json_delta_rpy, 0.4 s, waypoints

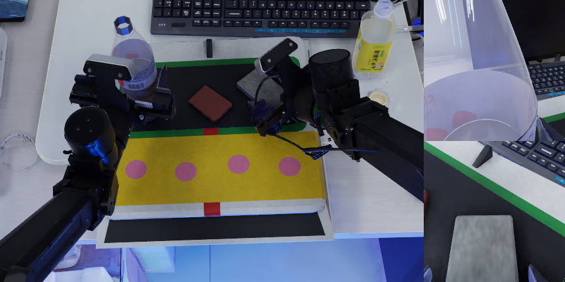R 553 -171 123, 73 40 -55, 48 -88 -1, 72. L 594 40 213, 90 -44 -2, -44 -90 0, 87. Camera 0 1 939, 51 -6 -86, -21 -98 -6

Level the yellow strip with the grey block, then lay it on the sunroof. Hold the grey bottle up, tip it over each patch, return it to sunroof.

{"right": {"position": {"x": 1.4, "y": -1.8, "z": -1.3}, "rotation": {"roll": 0.1, "pitch": 0.0, "yaw": -0.9}, "grip": 0.81}, "left": {"position": {"x": 3.0, "y": -0.3, "z": -2.0}, "rotation": {"roll": 0.1, "pitch": 0.1, "yaw": 0.7}}}
